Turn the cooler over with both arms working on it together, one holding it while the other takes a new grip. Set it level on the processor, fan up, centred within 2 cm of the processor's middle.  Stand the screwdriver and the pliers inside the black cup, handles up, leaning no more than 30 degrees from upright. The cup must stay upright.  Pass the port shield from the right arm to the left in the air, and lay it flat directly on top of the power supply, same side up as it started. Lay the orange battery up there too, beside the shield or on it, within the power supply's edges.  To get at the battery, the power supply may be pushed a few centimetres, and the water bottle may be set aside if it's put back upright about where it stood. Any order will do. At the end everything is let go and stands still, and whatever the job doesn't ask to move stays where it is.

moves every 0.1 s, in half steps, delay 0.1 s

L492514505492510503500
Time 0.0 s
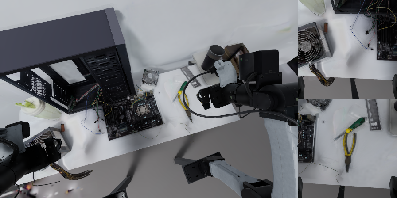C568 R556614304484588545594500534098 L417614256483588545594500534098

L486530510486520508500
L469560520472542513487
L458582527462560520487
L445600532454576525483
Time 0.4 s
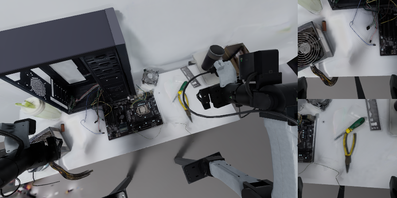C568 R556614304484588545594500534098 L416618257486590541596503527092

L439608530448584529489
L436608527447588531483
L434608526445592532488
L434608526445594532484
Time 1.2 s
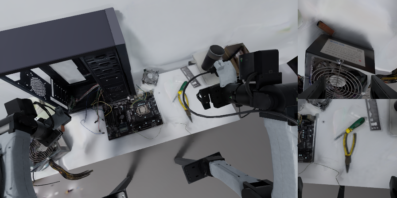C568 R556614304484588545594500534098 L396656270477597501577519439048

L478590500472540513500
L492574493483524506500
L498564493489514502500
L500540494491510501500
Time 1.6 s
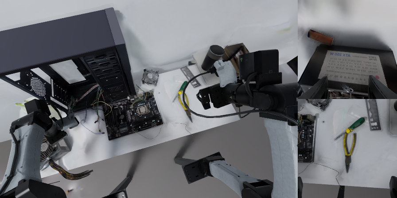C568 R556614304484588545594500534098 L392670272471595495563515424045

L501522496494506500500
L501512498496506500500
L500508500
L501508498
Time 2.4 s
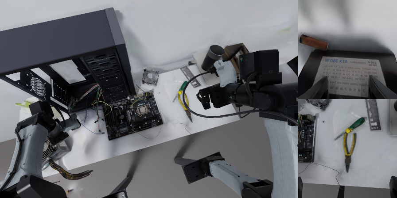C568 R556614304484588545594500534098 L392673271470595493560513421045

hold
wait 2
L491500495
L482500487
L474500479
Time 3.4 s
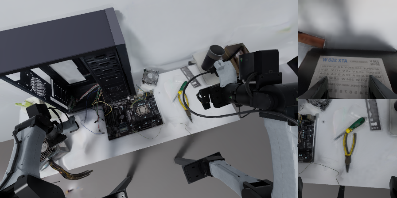C568 R556614304484588545594500534098 L389675269470595493559512420045

L450486462
L452484463
L456484464
L468484473
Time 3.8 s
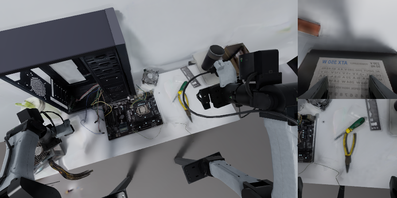C568 R556614304484588545594500534098 L384676265472596493559511420045

L477484481
L482482485502496505500
L484482485502496505500
L484482485502496505500
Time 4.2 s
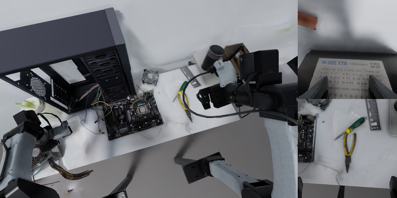C568 R556614304484588545594500534098 L382676263472596492558511419045

L484482485502496505500
L485482488502496505500
L488482491503496503500
L493486497
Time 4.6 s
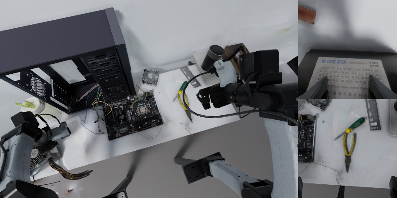C568 R556614304484588545594500534098 L381675262471596492559511420045

L496492499
L499496502
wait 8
L499496502
L499496502
L499496504
L497496503
L499496504
L499496504
R501518515496508500500 L512488513
R502536529491514501500 L524478522
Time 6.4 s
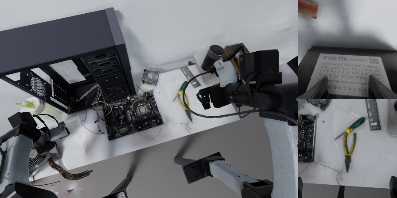C568 R556614304484588545594500534098 L380674262471595493559512420045

R503570555481528504490 L525446524
R503594572473538503490 L525418524
R504614585468548505487 L518402520516488498500
R506624590466554504492 L515400512526474493500
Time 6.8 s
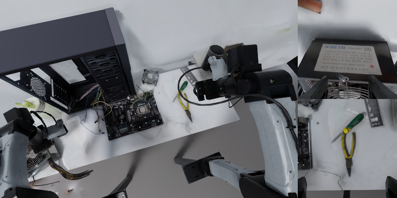C568 R556625314487592537598505522087 L382664262470595490561511422045

R506626592466558504488 L515422501538454485509
R508626593466560504491 L513442494548440475509
R507618599469562503488 L513456488554430469511
R506606607473562503492 L518458492558426466506
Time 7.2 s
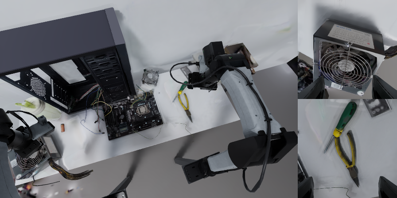C568 R556650328493598517599508493071 L381649259474596499578521441055

R508598608476562502489 L523454496560426465509
R511600600476562502492 L524452498563426464506
R511580583480552501492 L523452500560428465509
R509562567487544501500 L523458500559430463506
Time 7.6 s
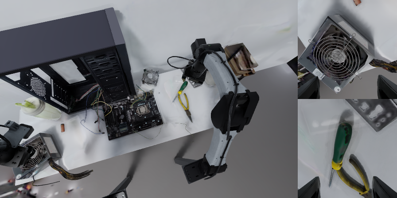C568 R556669344496600500593504464058 L381639253480596518596523484066

R507540554493534502500 L525470503552440464507
R506530545495528502500 L524482505548448465500
R506518530497518501500 L524494509538462467500
R504510519501512503500 L521500512530470471500
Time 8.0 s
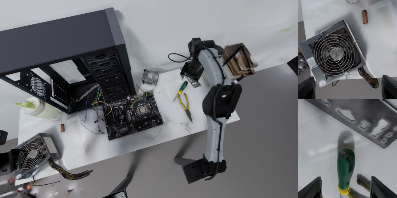C568 R557677351496600494586500450055 L381630249479591535597514522074

R502500511501506503500 L520508516522484476500
R501496509 L519516518515494482500
R503498510 L517520517510500485500
R504502506 L517522517508504486500
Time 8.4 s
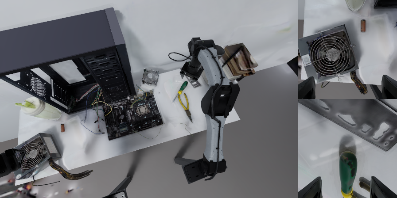C568 R556678353496600494585501448055 L382628249479589541594506534074

R502502505 L515522516505506487500
L513522516505506487500
L512518513504504491500
L506516511503504493500
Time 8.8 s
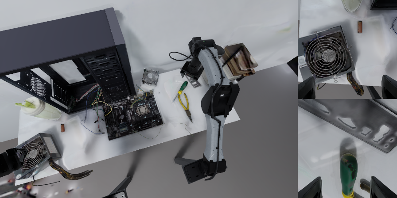C568 R557678353495600494584501447055 L383629250482589543594502534074

L503512508
L500506506
L499508504
L499506502
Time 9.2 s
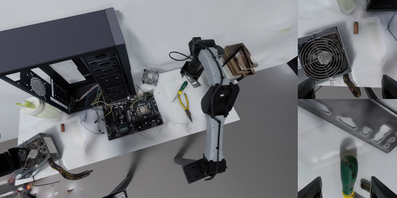C568 R557678353495600494584501446055 L384630251485588544594500533074

L499504502
hold
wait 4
R498522493498502499500
R497544486494504498500
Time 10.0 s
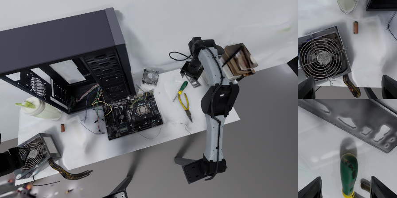C568 R557678353495600494584501446055 L383631251485589544594499533074

R496564477492504499500
R494560481
R496542483
R495522490
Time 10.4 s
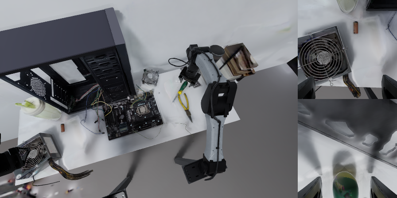C568 R557690351495599490583499445055 L383631251485589544594499533074

R497506492
R497504492
R497504490
R497504490
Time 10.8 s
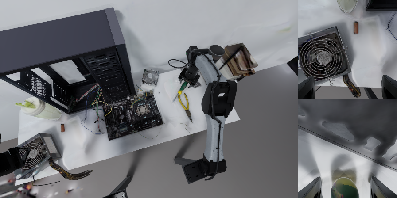C568 R557691351495599491583500444055 L383631251485589544594499533074

R497504490498500499460
R497504490498500499460
R497504490498500499482
R497504490498500499489
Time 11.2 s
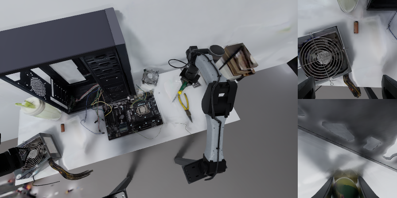C568 R557691351495599491583500444026 L383631251485589544594499533074

R497504490498500499489
R497504490498498499489
R497504490
R497504490
R497504490
R497504490
R497504490
R499504491
R498504493
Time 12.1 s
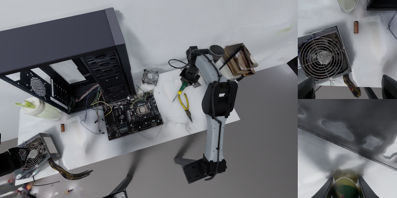C568 R557691351494599492583500444026 L383631251485589544594499533074

R498504493
R498482493
R498460493
R506416500508496497490
R515376523524492494490
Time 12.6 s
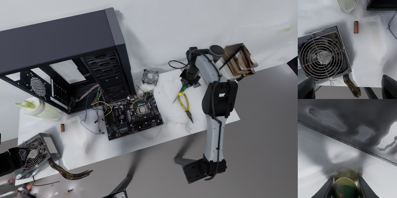C568 R557691349495599488583497444026 L383631251485589544594499533074

R533334538545486487490
R552298548562478483490
R565282544571474478490
R578296532566474474490
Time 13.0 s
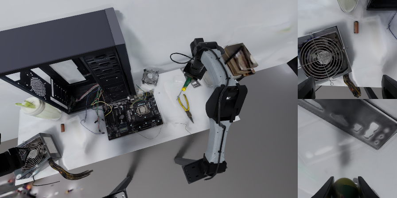C568 R559675351498600499585501448026 L383631251485589544594499533074

R583318523560474472490
R585328519556474470490
R581326518557474468490
R580316515557474468490
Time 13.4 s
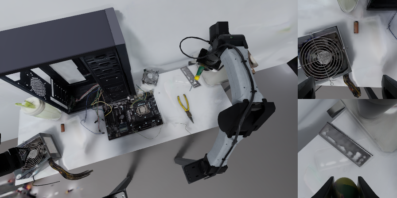C568 R569647357505594534592509461026 L383631251485589544594499533074

R575318511557474468490
R570318512556476470490
R558336509550478474490
R545350504545480478490
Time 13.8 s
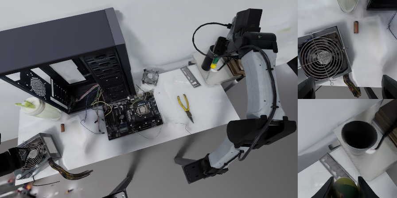C568 R582622361512578562597506474027 L383631251485589544594499533074

R531368503539482481490
R522376500536484484490
R513396494530488490490
R507410492524492492490
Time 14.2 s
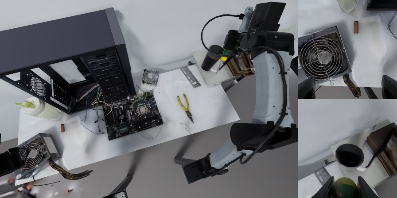C568 R587612364512569572598501482027 L383631251485589544594499533074

R504420489521494495490
R502422490519496494490
R504424491520496497490
R504424489519498496490
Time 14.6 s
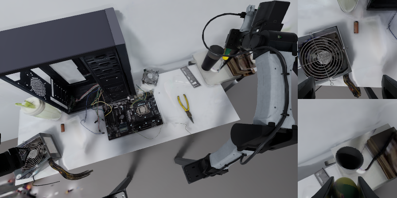C568 R587610364511567574599501484027 L383631251485589544594499533074

R504442489514498497490
R503462493510500497490
R500488496
hold
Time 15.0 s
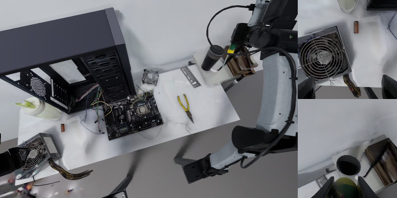C568 R588601362512561579599500485027 L383631251485589544594499533074

R501506503
R501506503
R501506503
R501506503
R501506503
R501506503
R501506503
R501506503
R501506503
R501506503
R501506503
R501506503
R499506502
R499506502
R499506502
R503502525506500500490
R507498548513500499490
R514500576520500497490
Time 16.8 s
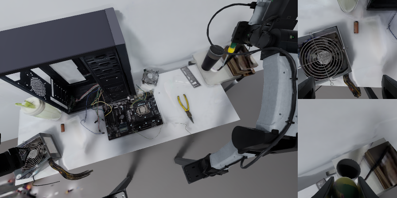C568 R588599365512557581599500485027 L383631251485589544594499533074

R520502593525500497490
R523496603529500496490
R524488601529500496490
R521490591529500496490
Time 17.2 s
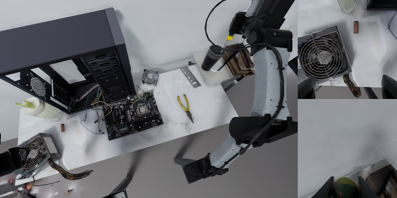C568 R591598381514542590599500485027 L383631251485589544594499533074

R516494581529498496490
R509514544516498498490
R503532514506498500490
R500552496
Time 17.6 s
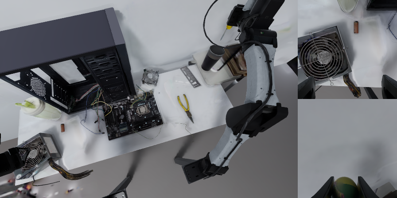C568 R594598394515528595599500485027 L383631251485589544594499533074

R498558484
R497546473
R495534468
R495548468
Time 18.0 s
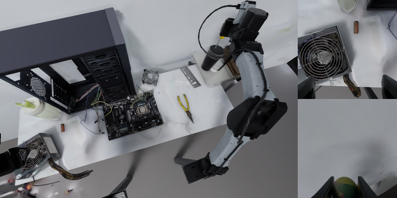C568 R594615395514530594599500485027 L383631251485589544594499533074

R496570471
R497590475
R497596475
R497576480
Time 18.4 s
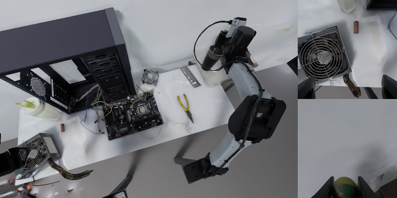C568 R594629392515528595599501485027 L383631251485589544594499533074

R498564482
R499548487
R498544489
R499532491
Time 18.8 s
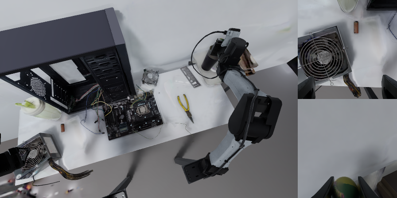C568 R594638390515526595599501485027 L383631251485589544594499533074

R498524493
R500520496
R500518496
R500518496496498500514
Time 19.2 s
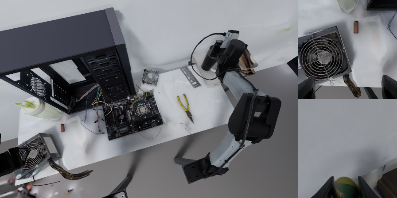C568 R593640389515526595599501485027 L383631251485589544594499533074

R500518496496498500511
R499514497496498500507
R499512497
R499510497
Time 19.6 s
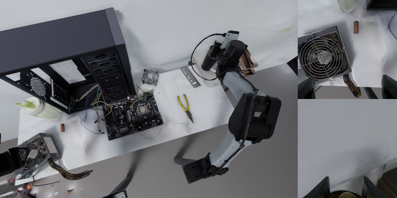C568 R593640389514527595599501485038 L383631251485589544594499533074

R501510498
R500508500
R500506500
hold
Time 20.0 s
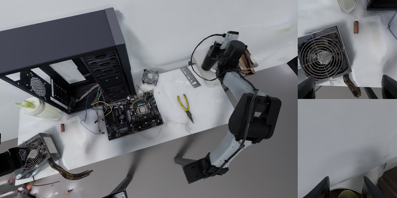C568 R593641389514528595599501486038 L383631251485589544594499533074

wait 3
R500484500
R500466500
R499440487
R497410475510500497500
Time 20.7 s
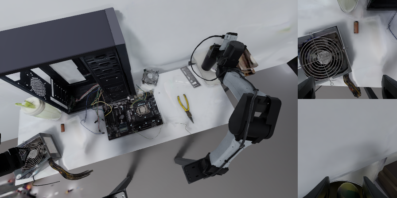C568 R593644388513533594599500486038 L383631251485589544594499533074

R491398439513500499500
R486390407516500498500
R472424389499498497500
R461460389482496497500
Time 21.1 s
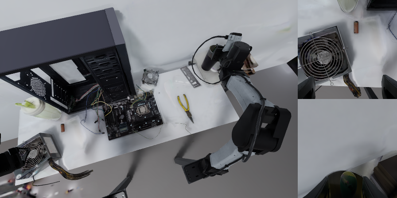C568 R592636378513533593599500486038 L383631251485589544594499533074

R444508410459490495508
R431536429447486493508
R416550445439482492510
R416534457442480491507
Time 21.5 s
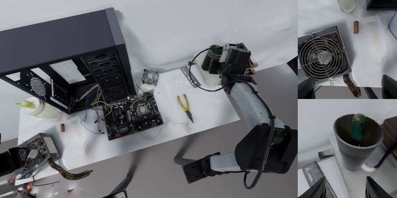C568 R583646359508564576600497492046 L383631251485589544594499533074

R421536466440482488509
R424554465436482488507
R424564465433482490509
R423566466433482490507
